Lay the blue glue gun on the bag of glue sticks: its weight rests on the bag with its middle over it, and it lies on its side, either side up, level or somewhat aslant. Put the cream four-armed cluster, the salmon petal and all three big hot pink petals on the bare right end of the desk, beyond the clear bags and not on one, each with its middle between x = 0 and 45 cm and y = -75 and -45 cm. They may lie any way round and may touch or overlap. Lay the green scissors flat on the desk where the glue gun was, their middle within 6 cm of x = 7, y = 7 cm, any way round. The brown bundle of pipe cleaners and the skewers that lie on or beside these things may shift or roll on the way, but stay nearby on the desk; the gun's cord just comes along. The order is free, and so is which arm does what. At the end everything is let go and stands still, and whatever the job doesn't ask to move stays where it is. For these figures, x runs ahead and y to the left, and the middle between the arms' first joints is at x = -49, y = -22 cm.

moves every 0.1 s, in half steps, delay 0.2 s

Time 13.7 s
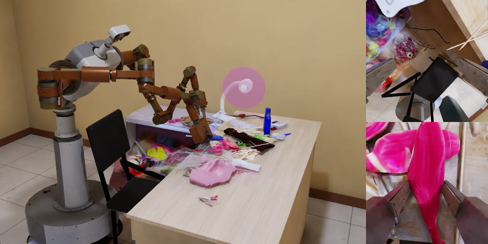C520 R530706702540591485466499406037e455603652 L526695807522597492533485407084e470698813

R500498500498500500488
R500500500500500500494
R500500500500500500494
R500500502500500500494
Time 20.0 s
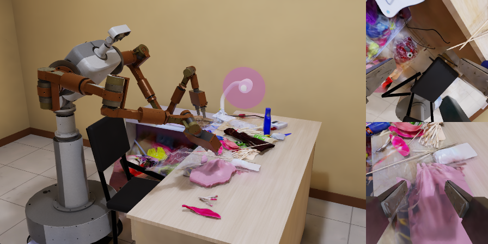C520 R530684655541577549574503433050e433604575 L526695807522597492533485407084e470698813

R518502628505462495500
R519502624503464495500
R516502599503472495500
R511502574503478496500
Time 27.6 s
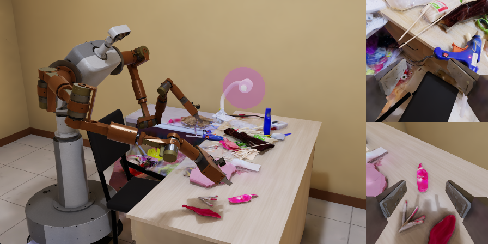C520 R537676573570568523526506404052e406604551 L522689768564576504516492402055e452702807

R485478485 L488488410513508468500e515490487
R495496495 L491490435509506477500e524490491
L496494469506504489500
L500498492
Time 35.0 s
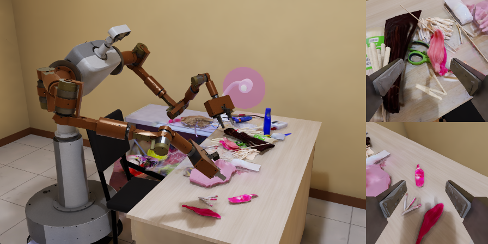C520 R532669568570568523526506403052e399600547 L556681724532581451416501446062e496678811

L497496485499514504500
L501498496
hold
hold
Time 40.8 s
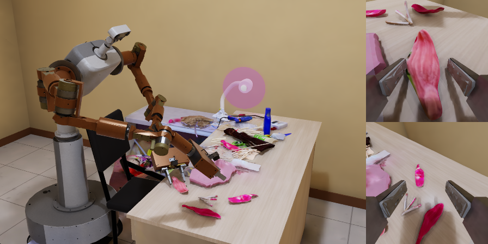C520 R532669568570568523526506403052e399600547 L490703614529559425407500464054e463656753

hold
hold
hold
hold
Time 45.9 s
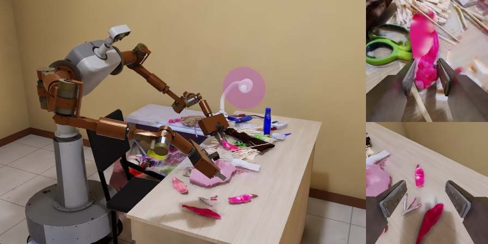C520 R532669568570568523526506403052e399600547 L551703719543572446421500438024e501674837

L500500500500500500494
L487488516500500500494
L473476533500500500494
L475448523498504500504
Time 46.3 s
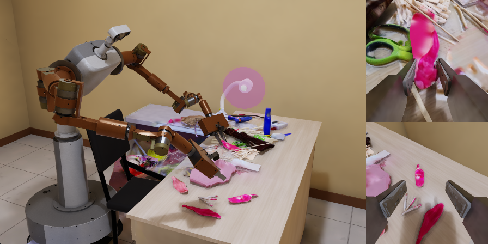C520 R532669568570568523526506403052e399600547 L550702719543572446421500439024e502674838

L480424510496508499500
L476416479496510499500
L470422457496510499500
L453450423494512499500e502500431
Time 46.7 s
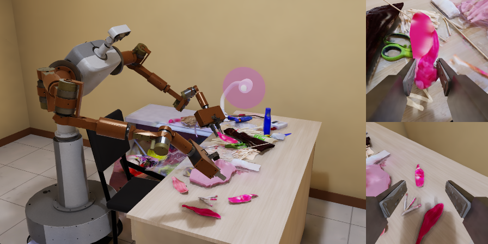C520 R532669568570568523526506403052e399600547 L545689722541571443419500442024e503672838

L437478399494514499500e485514413
L429496387494516499500
L431500388494514499500
L429502389494512499500
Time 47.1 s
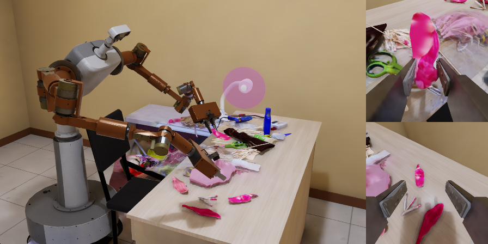C520 R532669568570568523526506403052e399600547 L534682706536569437414498449024e504671826

L429500389494512499500
L427500389496514499500
L429502389496514499500e458504409
L429502387494514499500e453506411
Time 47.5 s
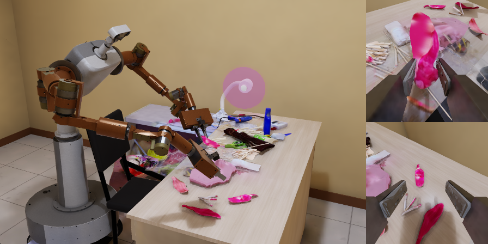C520 R532669568570568523526506403052e399600547 L518683680529566431409497458024e498672806

L427502389494512499500
L427502391496512499500
L427500389494514499500
L429500387494514499500
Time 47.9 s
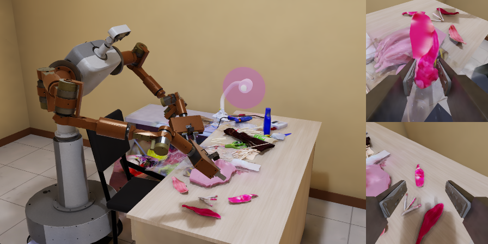C520 R532669568570568523526506403052e399600547 L504684657524564427406497467024e490671788

L429500389494514499500
L431504392494514499500
L432512394496514499500
L445526411498508500500
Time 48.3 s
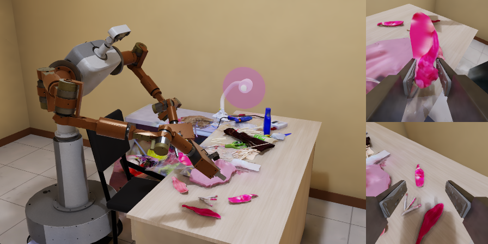C520 R532669568570568523526506403052e399600547 L490685634517560422403497477024e481665772

L454536425
L465550442
L471558451e463478464
L482550468e479480475
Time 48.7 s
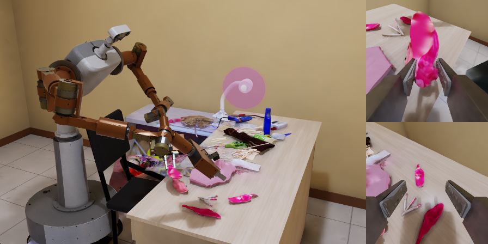C520 R532669568570568523526506403052e399600547 L482691619514559421402497480024e471661761

L492534480
L494530491
L495532495
L498520498500500500514e506492499
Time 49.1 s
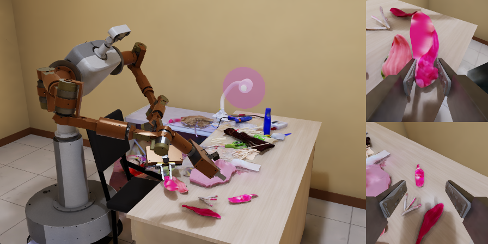C520 R532669568570568523526506403052e399600547 L478701612514559420402497480024e466657755

L498504500500500500513e518488502
L502496500498502500505
hold
hold
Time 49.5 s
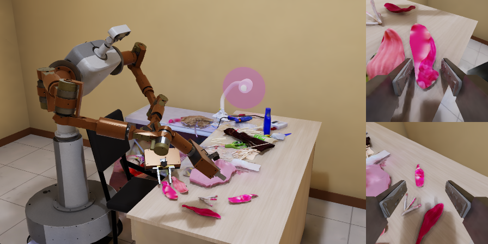C520 R532669568570568523526506403052e399600547 L477703612513559420402497481037e465656755

hold
hold
L500476512504490503500
L501450523505482505500
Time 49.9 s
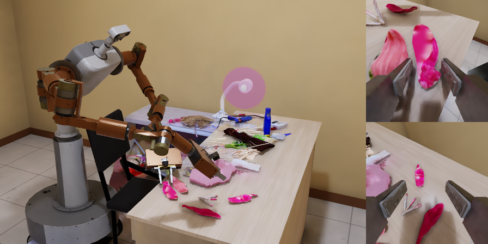C520 R532669568570568523526506403052e399600547 L478703612513559420402497481037e466656755

L506428538506474509500
L512416551510468512500
L534430570509462514519e549474512
L552448582509460514519e555476520
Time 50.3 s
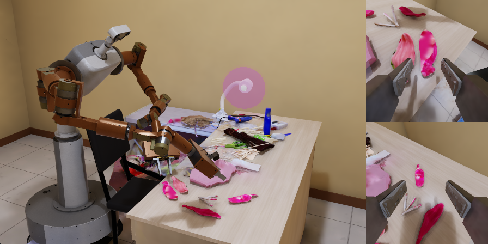C520 R532669568570568523526506403052e399600547 L478690620523565427408491463037e471655757

L573474593512460513505
L578492596511462515500
L582500597511462515500
L584502597509462514500
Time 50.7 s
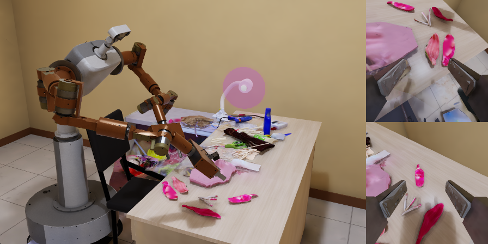C520 R532669568570568523526506403052e399600547 L492683638536573441424486437056e480652761

L582500597509462514500
L580502596511462515500
L580500596511462515500
L580500598509462514500
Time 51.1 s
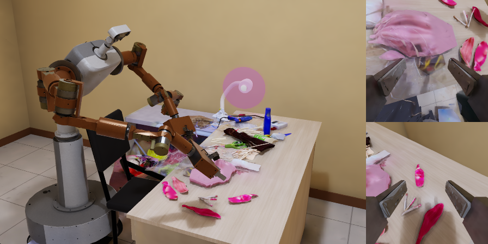C520 R532669568570568523526506403052e399600547 L509684659542581459447485417056e488653768

L582500599509462514500
L582500597509462514500
L580500596509462516500
L580502598511462517500
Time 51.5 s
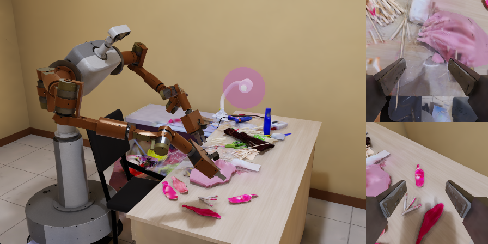C520 R532669568570568523526506403052e399600547 L525684680542588476474487404056e494653774

L580500598511462515500
L580498596509462514500
L579498594509462514500
L577498594509462514500
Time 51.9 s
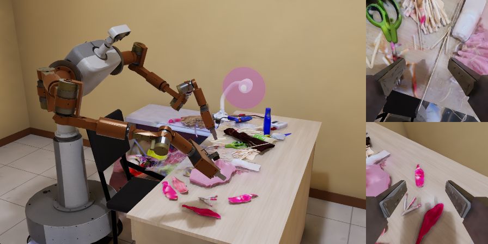C520 R532669568570568523526506403052e399600547 L542684700535593494503493400056e501650780

L559498571508472510500e514486509
L544500554507480508500e507492504
L521500525503490505500
L505498505
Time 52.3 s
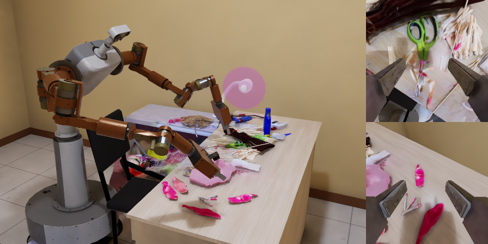C520 R532669568570568523526506403052e399600547 L555684717528596507525500403056e505646783

hold
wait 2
L500528498496502511494
L500558498493502523494
L498568500492502531500
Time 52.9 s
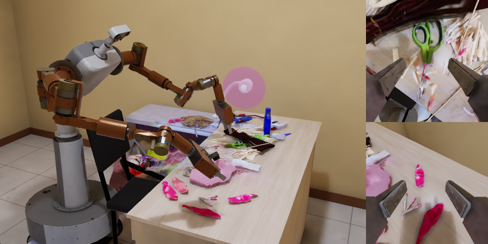C520 R532669568570568523526506403052e399600547 L556685717526596507526501403054e505646783

L496566497491502533500
L498554498494502519500
L500544498497500505500
L500536498
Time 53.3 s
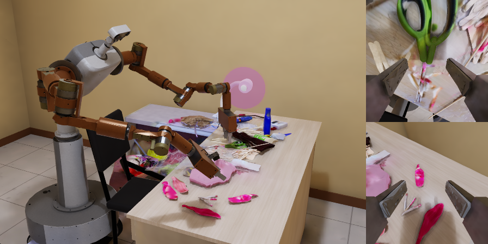C520 R532669568570568523526506403052e399600547 L556699717505600502524500403051e505647783

L500532500
L500522500
L500516500
L500508500
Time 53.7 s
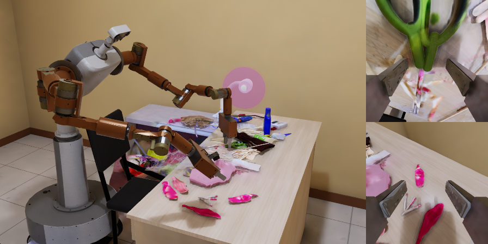C520 R532669568570568523526506403052e399600547 L555705717504600500524500403051e504648783

hold
hold
hold
L500504500502500502500
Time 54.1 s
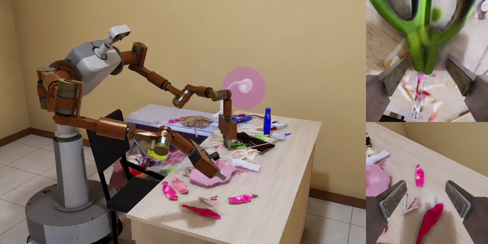C520 R532669568570568523526506403052e399600547 L555707717504600501524500403051e503649783

L500506500
hold
hold
hold
hold
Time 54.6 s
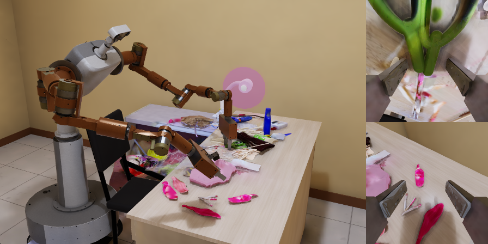C520 R532669568570568523526506403052e399600547 L555707717503600501524501403050e503648782

L500500500500500500460
L500500500500500500460
L502500502500500500473
L500500500500500500473
L500500500500500500473
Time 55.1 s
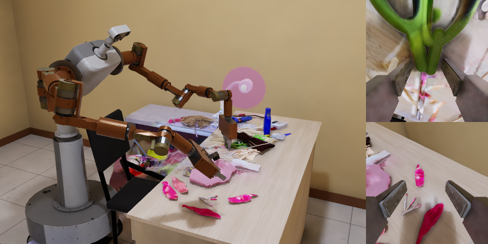C520 R532669568570568523526506403052e399600547 L555707716503600501524500403037e503648782

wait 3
L479496494
L458492485
L451490490500496500490
L454484497500490500490
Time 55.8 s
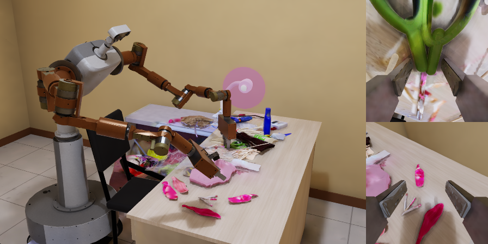C520 R532669568570568523526506403052e399600547 L551707715503600501524501403037e502651783

L457476520500474500490
L459470540500458500490
L464474556500450500490
L467476559500450500490
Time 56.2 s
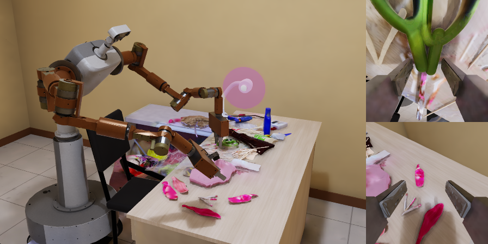C520 R532669568570568523526506403052e399600547 L542702717503600501538500407037e501656785

L474488564500450500490
L478498569500450500490
L483510570500452500490e475552532
L489516565500454500490e472550529
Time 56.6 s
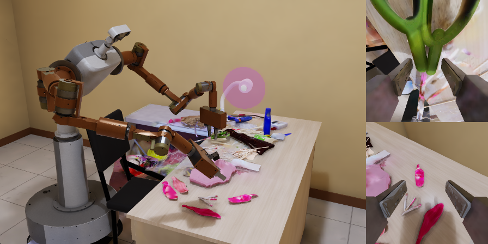C520 R532669568570568523526506403052e399600547 L535698731502600503573500432037e499666794

L497522553500470500490
L504526540500486500490
L513528533500494500490
L518530530
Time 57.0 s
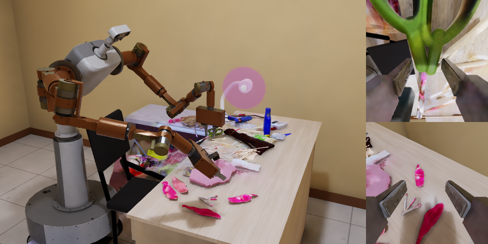C520 R532669568570568523526506403052e399600547 L534702743502600503587500450037e495674800

L518520530
L514508530
L509502516500500500515
L503500505500500500515
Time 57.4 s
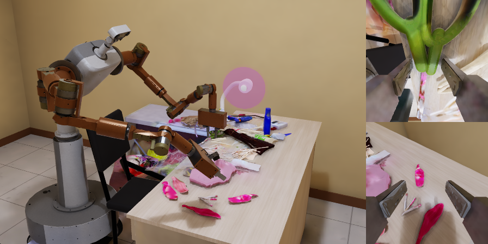C520 R532669568570568523526506403052e399600547 L538707749501600504587500451037e495676805

L500500500500500500509
hold
hold
hold
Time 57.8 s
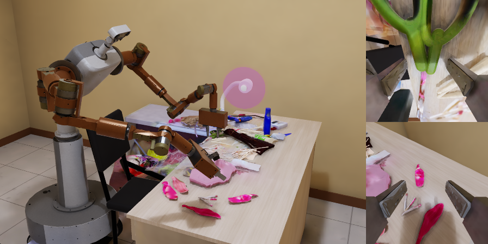C520 R532669568570568523526506403052e399600547 L538707750502600504587500451052e496675806

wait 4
L502472502
L502442502
L505442503510514490500
L509456508523528480500
L510460512528534475500
L511460515528536473500
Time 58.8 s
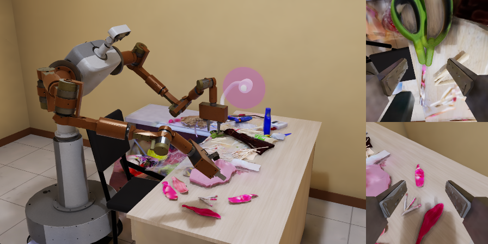C520 R532669568570568523526506403052e399600547 L539697751509599511582499442052e499671805

L511460515528536473500
L510462512528534473500
L508470510523526478500
L507478508517520485500
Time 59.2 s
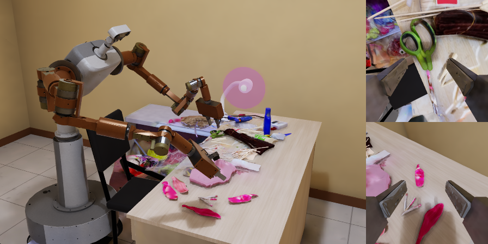C520 R532669568570568523526506403052e399600547 L541688753533591525563499422052e502667804

L505488505508510493500
L502496502e496504497
Le493506494
hold
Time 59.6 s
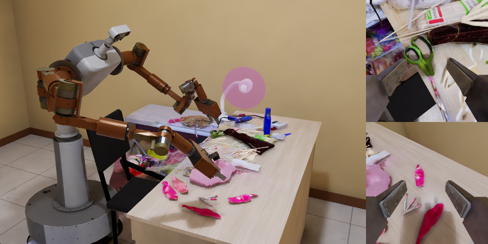C520 R532669568570568523526506403052e399600547 L543685755541587528556500417052e504665805

hold
hold
hold
hold
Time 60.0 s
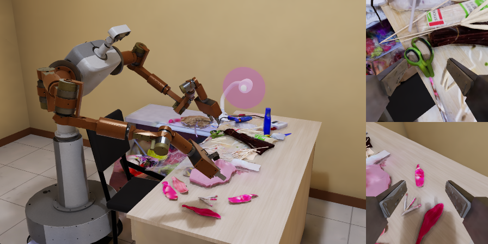C520 R532669568570568523526506403052e399600547 L543685755541587528556500417052e503666805

hold
hold
hold
hold
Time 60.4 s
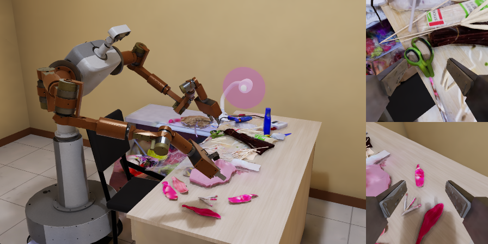C520 R532669568570568523526506403052e399600547 L543685755541587528556500417052e503666805

hold
hold
hold
hold
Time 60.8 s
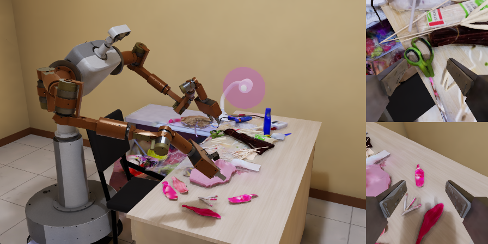C520 R532669568570568523526506403052e399600547 L543685755541587528556500417052e503666805

hold
hold
hold
hold
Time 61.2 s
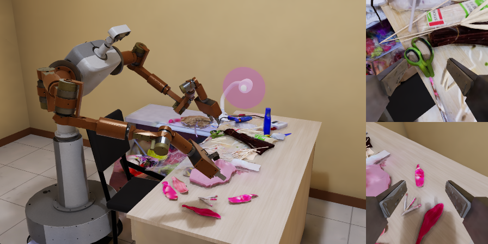C520 R532669568570568523526506403052e399600547 L543685755541587528556500417052e503666805

done
